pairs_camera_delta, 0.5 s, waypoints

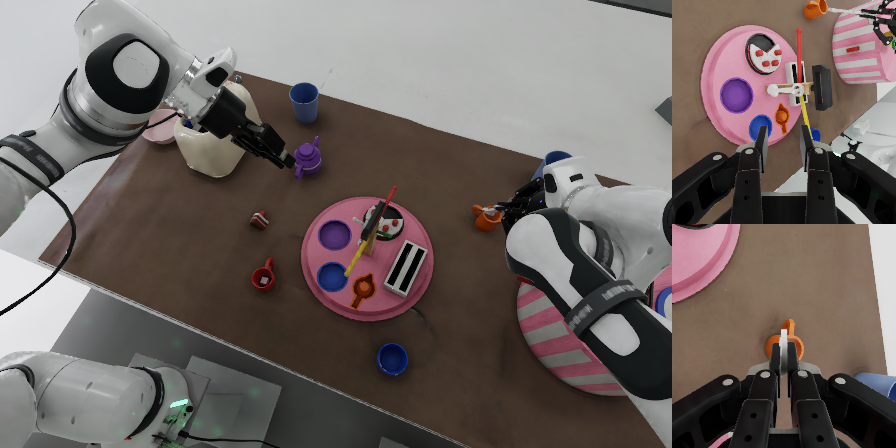R 349 -33 756, -17 -9 98, 48 -88 0, 8. L -98 -118 684, 67 49 56, 58 13 -81, 32. Camera 859, -1 -43 -90

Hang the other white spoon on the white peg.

R: position x=-6 y=-15 z=-13 rotation rx=+0.4 ry=-16.3 rz=-4.9 grip=-8 | L: position x=+80 y=-1 z=+22 rotation rx=-6.6 ry=+16.0 rz=+4.5 grip=-1
